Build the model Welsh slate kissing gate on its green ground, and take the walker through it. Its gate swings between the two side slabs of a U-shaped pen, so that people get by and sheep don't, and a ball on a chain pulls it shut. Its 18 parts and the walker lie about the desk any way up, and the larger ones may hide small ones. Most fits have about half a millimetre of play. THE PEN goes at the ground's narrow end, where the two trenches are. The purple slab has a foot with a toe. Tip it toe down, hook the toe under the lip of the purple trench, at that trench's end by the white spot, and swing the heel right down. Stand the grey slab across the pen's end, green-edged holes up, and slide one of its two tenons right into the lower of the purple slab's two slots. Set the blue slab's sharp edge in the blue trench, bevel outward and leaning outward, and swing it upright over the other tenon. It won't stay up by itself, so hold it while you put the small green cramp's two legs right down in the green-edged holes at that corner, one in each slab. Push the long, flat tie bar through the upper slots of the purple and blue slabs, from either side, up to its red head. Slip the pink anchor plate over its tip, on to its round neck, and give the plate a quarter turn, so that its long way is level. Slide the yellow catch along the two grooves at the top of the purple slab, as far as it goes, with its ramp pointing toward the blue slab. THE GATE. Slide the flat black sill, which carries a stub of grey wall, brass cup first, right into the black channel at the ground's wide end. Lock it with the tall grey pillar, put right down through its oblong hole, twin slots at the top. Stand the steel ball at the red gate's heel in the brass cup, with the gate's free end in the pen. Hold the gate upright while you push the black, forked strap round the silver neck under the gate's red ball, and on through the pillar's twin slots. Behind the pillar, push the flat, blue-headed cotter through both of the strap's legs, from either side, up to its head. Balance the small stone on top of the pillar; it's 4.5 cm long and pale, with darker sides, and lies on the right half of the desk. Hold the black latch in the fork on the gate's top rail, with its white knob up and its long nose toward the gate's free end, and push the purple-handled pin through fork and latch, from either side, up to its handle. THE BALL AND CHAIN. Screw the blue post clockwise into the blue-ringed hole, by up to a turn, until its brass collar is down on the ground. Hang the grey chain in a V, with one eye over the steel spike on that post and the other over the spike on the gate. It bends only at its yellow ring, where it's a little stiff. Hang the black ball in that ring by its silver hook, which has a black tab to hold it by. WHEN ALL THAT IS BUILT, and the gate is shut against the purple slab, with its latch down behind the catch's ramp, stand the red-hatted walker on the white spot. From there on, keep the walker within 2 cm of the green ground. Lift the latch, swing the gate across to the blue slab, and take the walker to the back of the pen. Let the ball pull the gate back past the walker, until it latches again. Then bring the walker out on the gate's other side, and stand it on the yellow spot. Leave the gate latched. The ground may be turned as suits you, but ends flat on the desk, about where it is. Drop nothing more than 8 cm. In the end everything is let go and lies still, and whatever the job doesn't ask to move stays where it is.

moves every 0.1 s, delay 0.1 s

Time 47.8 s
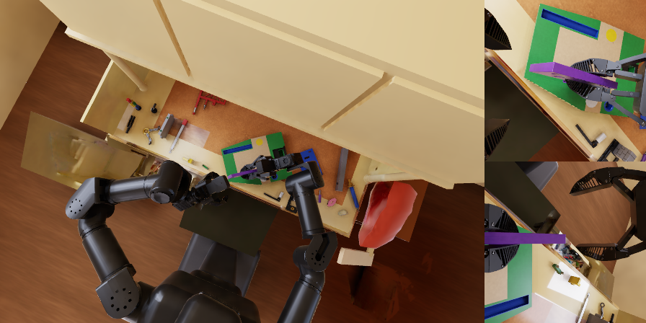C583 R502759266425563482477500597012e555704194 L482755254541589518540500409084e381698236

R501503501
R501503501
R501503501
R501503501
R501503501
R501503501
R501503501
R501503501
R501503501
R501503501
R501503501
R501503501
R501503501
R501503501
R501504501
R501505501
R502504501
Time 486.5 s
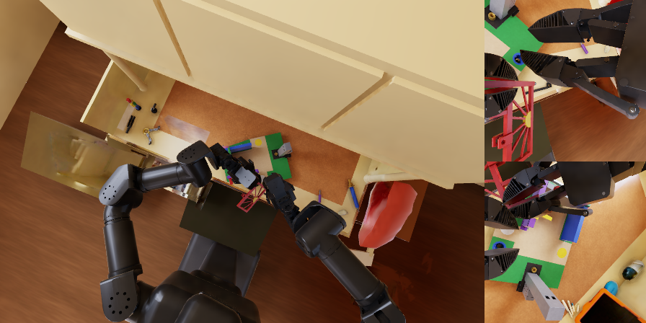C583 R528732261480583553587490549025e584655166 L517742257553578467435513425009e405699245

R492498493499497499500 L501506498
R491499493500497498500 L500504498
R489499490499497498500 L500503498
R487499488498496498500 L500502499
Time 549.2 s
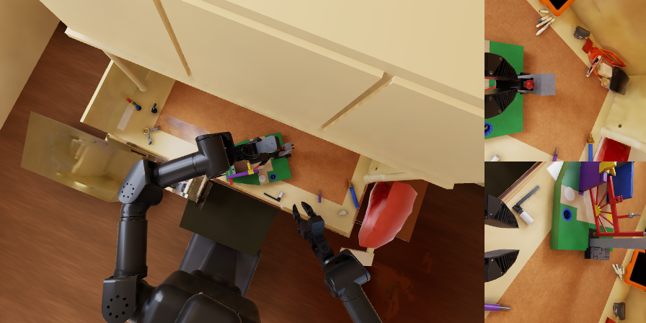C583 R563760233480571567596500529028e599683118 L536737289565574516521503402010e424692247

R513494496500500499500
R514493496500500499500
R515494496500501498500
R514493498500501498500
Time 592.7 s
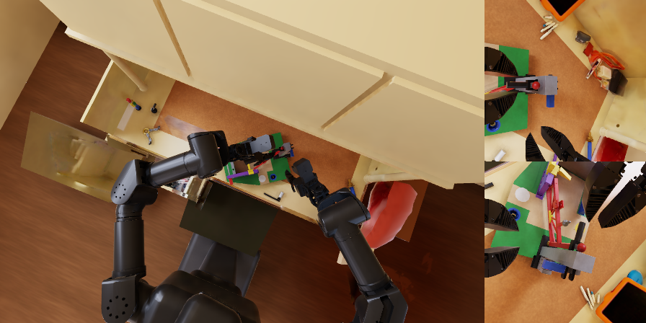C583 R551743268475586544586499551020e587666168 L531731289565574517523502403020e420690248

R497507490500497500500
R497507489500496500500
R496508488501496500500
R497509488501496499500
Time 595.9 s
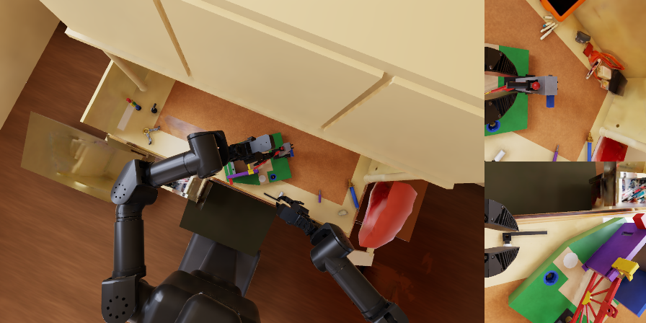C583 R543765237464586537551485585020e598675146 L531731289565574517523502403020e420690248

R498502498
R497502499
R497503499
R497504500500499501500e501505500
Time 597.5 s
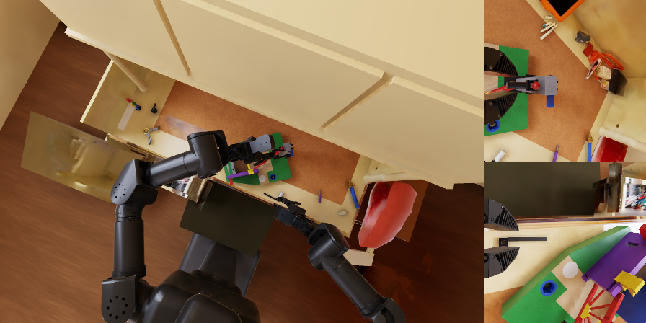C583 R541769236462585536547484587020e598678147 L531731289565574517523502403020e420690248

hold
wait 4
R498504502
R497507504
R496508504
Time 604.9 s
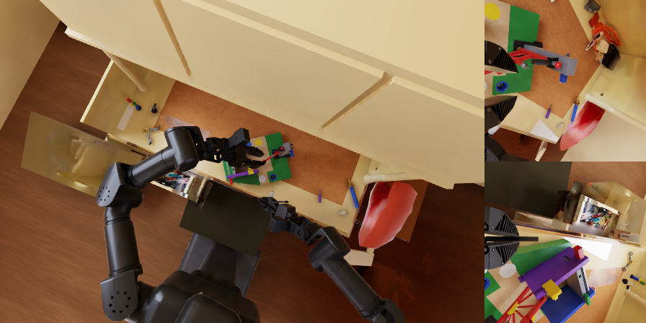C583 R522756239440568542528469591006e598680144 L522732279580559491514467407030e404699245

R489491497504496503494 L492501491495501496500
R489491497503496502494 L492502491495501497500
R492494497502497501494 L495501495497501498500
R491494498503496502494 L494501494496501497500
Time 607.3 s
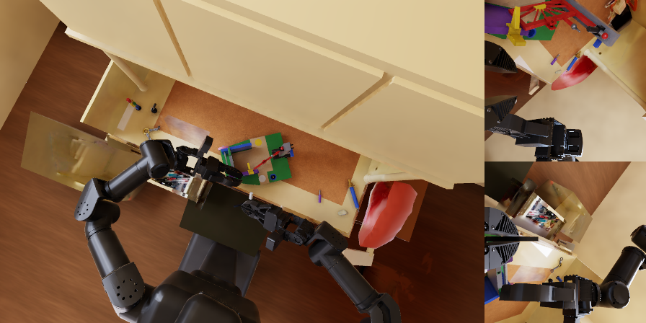C583 R502737235416540536509445583006e598684147 L501733259591525467493431428030e380710231

R499500500501498501494 L494502493494501497500
R498499500 L495502495495500497500
R498501500501498501494 L495502496495500497500
R498500499 L495501495496501497500
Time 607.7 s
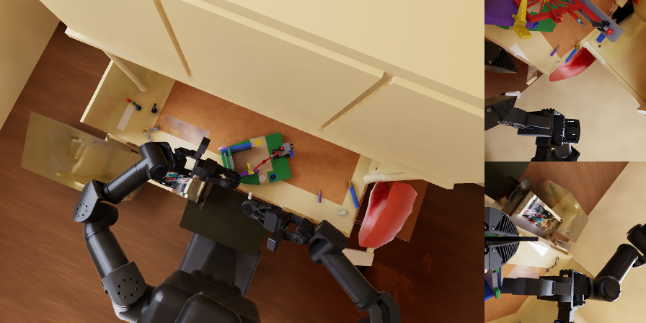C583 R502736235414538535508444582006e598685147 L499733257592518465489426433030e378711229

L497501498498500498500
L499501498497500498500
L499500496495501496500
L499501495494501496500
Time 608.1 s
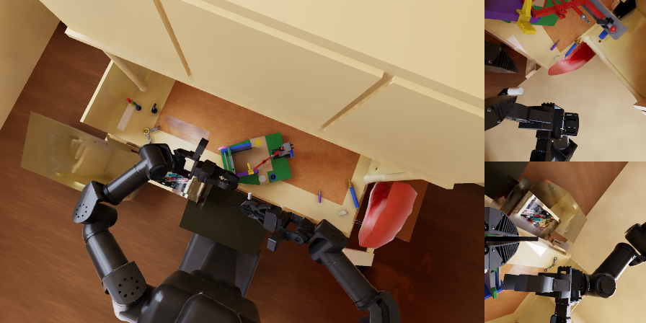C583 R501736235414538534508444582006e597685148 L498733255592513463485424437030e377712228

L500502496494501497500
L500501496495501497500
L500501497497500498500
L501502498
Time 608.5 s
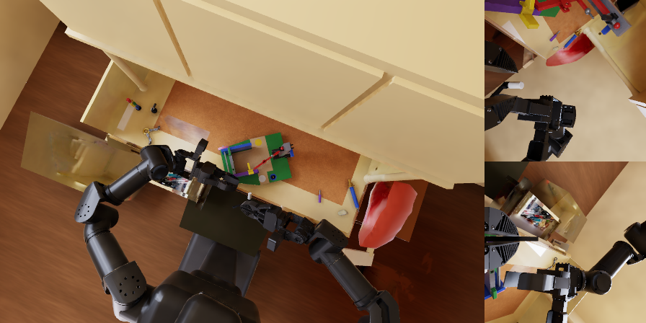C583 R501736235414538534508444582006e597685148 L497733254592506461481420443030e377714228

L502501498
L503501498499500499500
L503500497
L503501497
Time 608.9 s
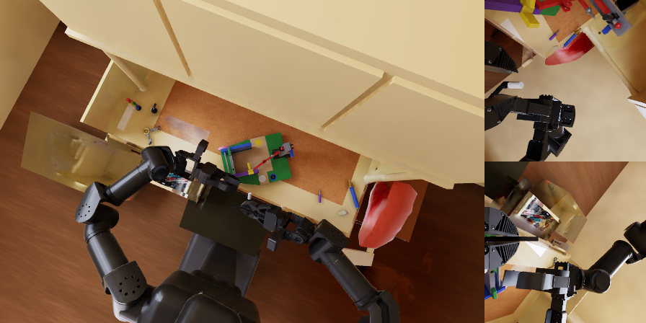C583 R501736235414538534508444582006e597685148 L498733253592505461480420444030e377714227

L503501498
L503501498499501499500
L503500497
L502501498
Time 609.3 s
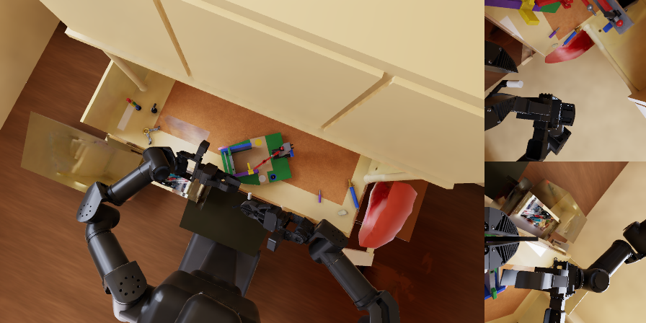C583 R501736235414538534508444582006e597685148 L499733252592503461479419444030e378715228

L502500498499500500500
L503500498
L502501498e502506498
L501501498e502506498
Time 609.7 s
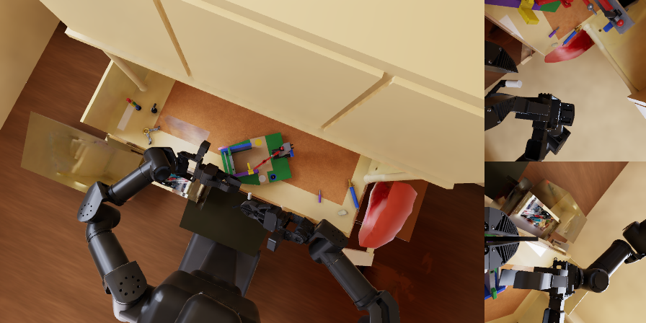C583 R501736235414538534508444582006e597685148 L499733252592503461479419445030e378715228

hold
hold
hold
hold
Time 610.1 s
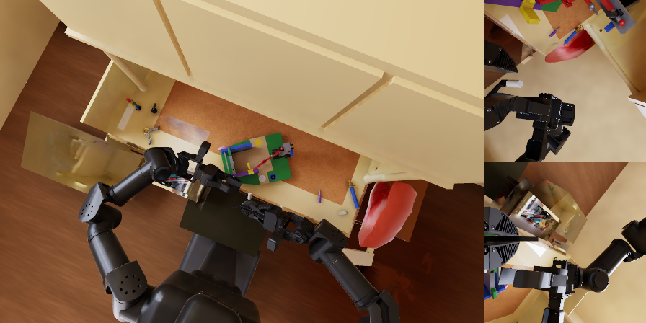C583 R501736235414538534508444582007e597685148 L500733252592503461479419445030e379717227

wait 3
L505501498499500499500
L508501496
L509501495
L508500496500500499500
L508500496
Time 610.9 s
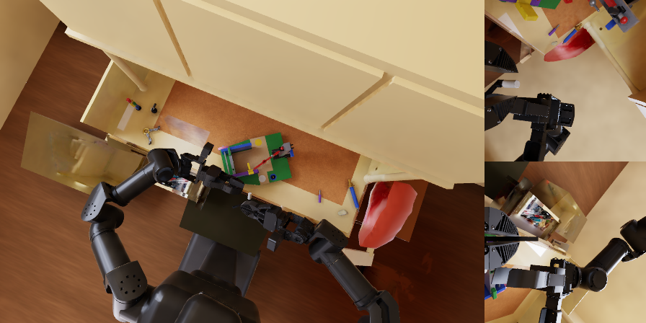C583 R501736235414538534508444582007e597685148 L503734250592502461478419446030e380718227

L507501497500501499500
L506501497
L505500498
L505500499
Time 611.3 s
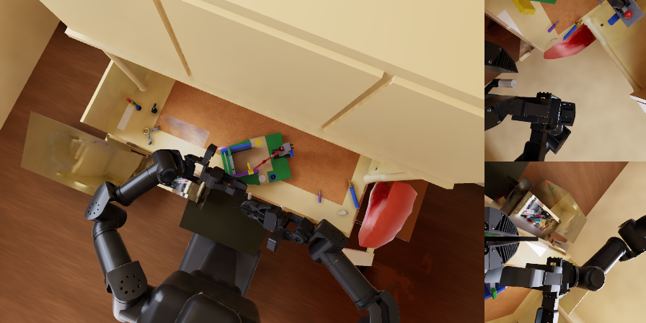C583 R501736235414538534508444582007e597685148 L505734249591501460477419446030e382720228

L505500498
L504499498
L504499498499500499500
L504499499
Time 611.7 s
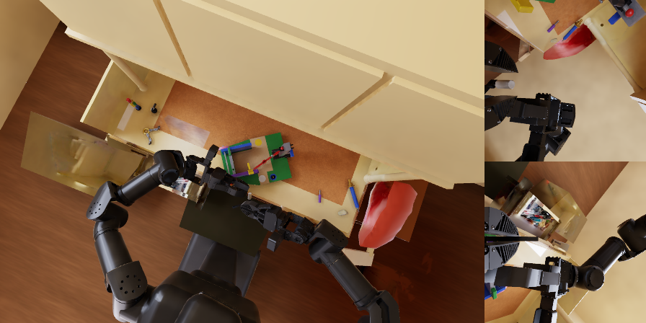C583 R501736235414538534508444582007e597685148 L507734248592501460477419446030e383720228

L503501499
L502501499
L502500499
L503500499
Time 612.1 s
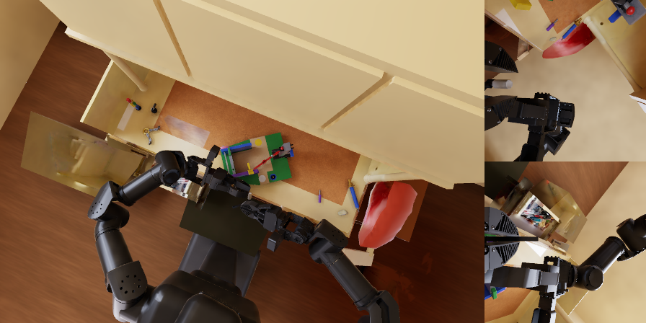C583 R501736235414538534508444582007e597685148 L508734247592500460476419446030e384721228

L503500499
L503500499
L503500499
L503499499
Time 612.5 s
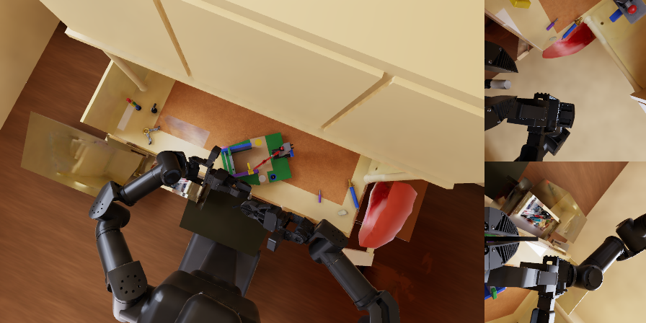C583 R501736235414538534508444582007e597685148 L509734247592500460476419446030e384721228

L503499499
L503499499
L502499499
L501499500500500499470
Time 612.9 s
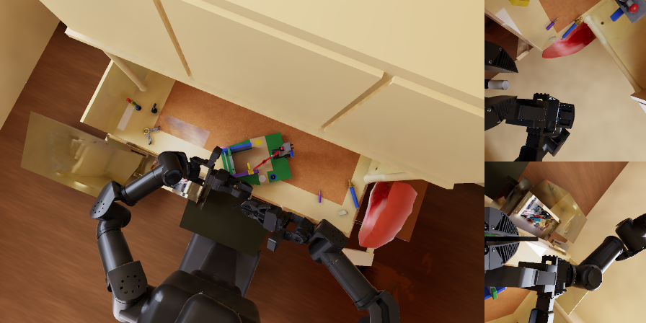C583 R501736235414538534508444582007e597685148 L510734246592500460477419447030e385722228

L501499500500500499470
L500500500500500500479
L500500500500500500488
L500500500500500500488
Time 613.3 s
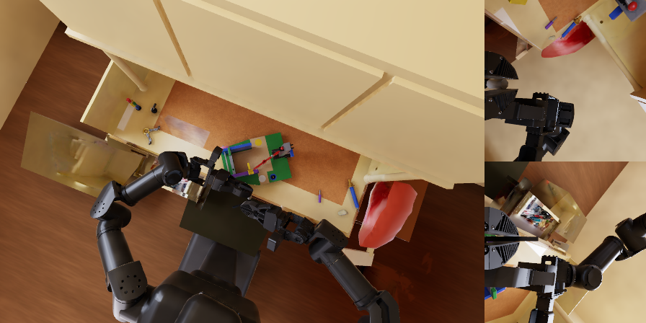C583 R501736235414538534508444582007e597685148 L511734246592499460476419446012e385722228

L500501500500500500488
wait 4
R500500500501500500514
R500500500501500500513
R500500500500500500511
hold
hold
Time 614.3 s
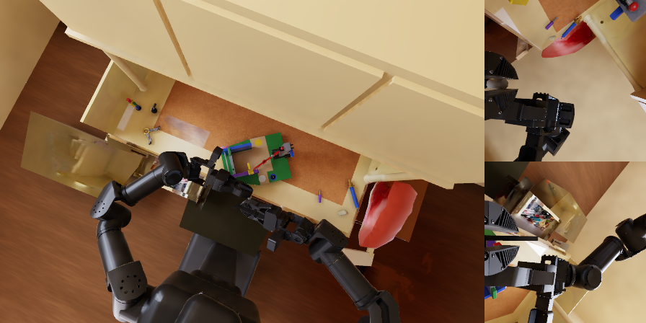C583 R501736235414538534508443582018e597685148 L511734246592499460476419446012e385722228

hold
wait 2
R504498499
R507497498
R509495498
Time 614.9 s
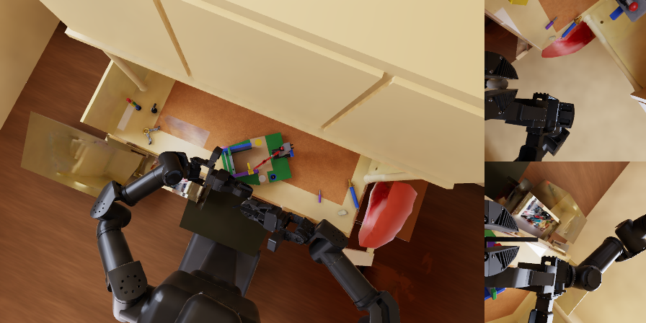C583 R502736234414538534507444582018e598685147 L511734246592499460476419446012e385722228

R506497499
R506497499
R506497498
R507497498
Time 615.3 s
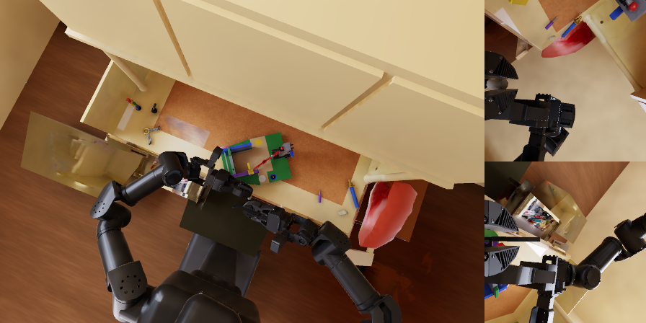C583 R504735233414538534507443582018e598685145 L511734246592499460476419446012e385722228

R507497498
R506497498
R505498499
R505498499
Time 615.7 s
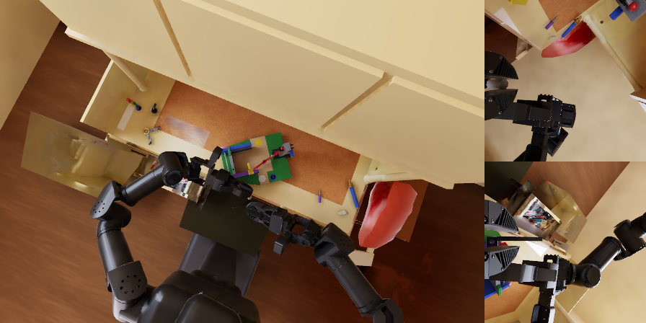C583 R507734232414538534507443582018e599684143 L511734246592499460476419446012e385722228

R505498499
R505498499
R504499499
R503499499
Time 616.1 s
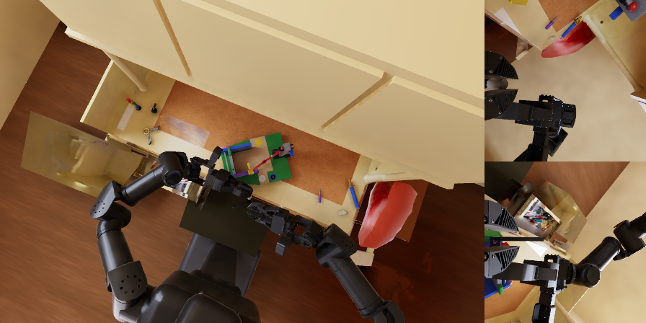C583 R508734232414538534507443582018e599684142 L511734246592499460476419446012e385722228

R503498499
R503498499
R503498499
R503499499
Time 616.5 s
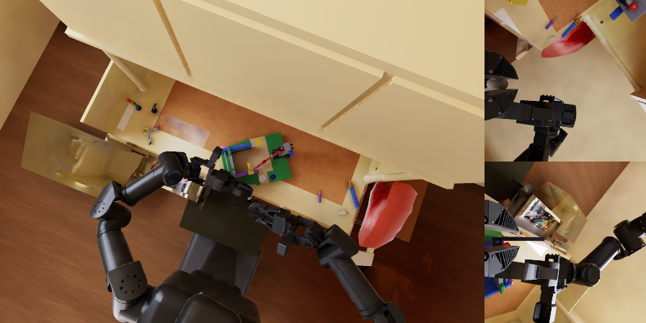C583 R509733232414538534507443582018e599684141 L511734246592499460476419446012e385722228

R503499499
R503499499
R504498500
R504498500
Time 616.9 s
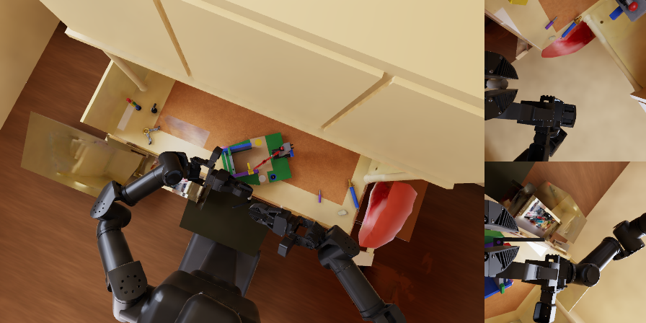C583 R510733231414538534507443582018e599684140 L511734246592499460476419446012e385722228

R504498500
R504498499
R503499500
hold
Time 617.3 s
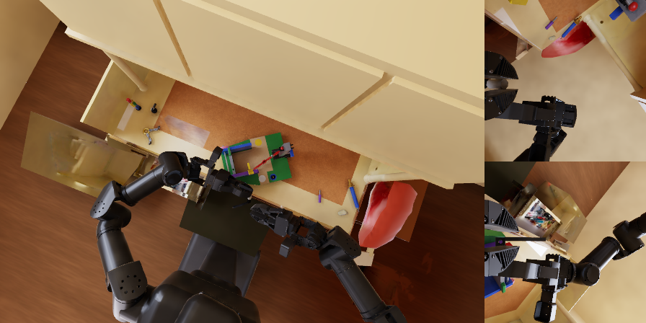C583 R511732231414538534507443582018e599684139 L511734246592499460476419446012e385722228

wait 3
R503501500498504500510
R506502500496507500510
R508503499493510500508
R510505500490514499500
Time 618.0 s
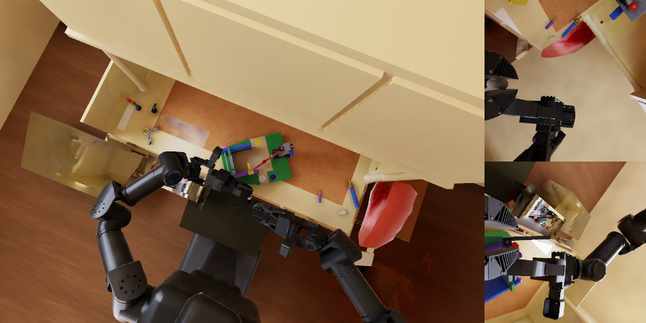C583 R513733231417540539514447584026e600684136 L511734246592499460476419446012e385722228

R511505499491513499500
R510503498493510500500
R511504500494509500500
R511504500495509499500
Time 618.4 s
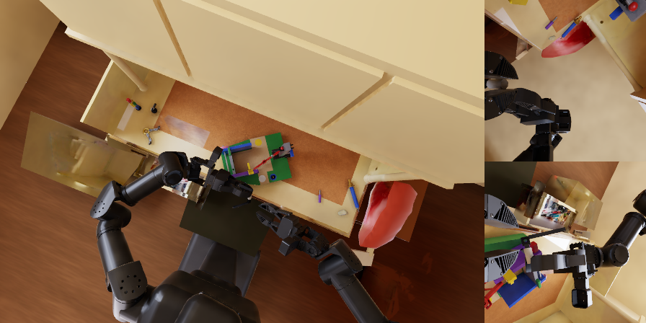C583 R518736232425546547529458586028e600683129 L511734246592499460476419446012e385722228

R511505499495508499500
R511505499494508500500
R511504500495507500500
R511503500496506499500
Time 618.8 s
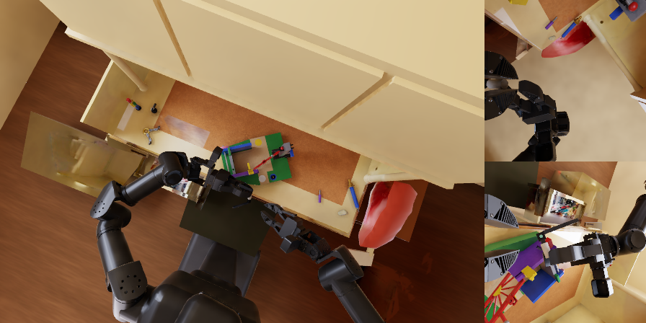C583 R524738232431551552539465585028e600682125 L511734246592499460476419446012e385722228

R512504500496507499500
R512504500496507500500
R512504500496507500500
R509503500497505499500
